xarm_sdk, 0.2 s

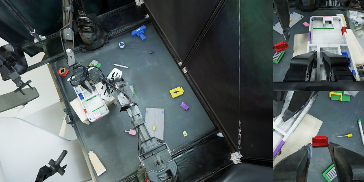R -43 44 192, -25 52 -82, 77 62 16, 23. L -123 54 161, 5 -82 -58, -100 -6 0, 7. Camera -40 -298 1037, 13 27 -95, 90 -44 0
right.set_servo_cartesian([-42.5, 43.5, 191.8, 169.0, -33.5, 135.2])
right.set_gripper_position(332)
left.set_servo_cartesian([-123.5, 53.9, 161.2, 179.9, -54.8, -86.6])
left.set_gripper_position(100)

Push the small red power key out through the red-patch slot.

right.set_servo_cartesian([-71.9, 32.8, 217.2, 165.7, -27.6, 146.4])
right.set_gripper_position(0)
left.set_servo_cartesian([-123.3, 53.7, 161.3, 179.8, -54.7, -86.5])
left.set_gripper_position(0)
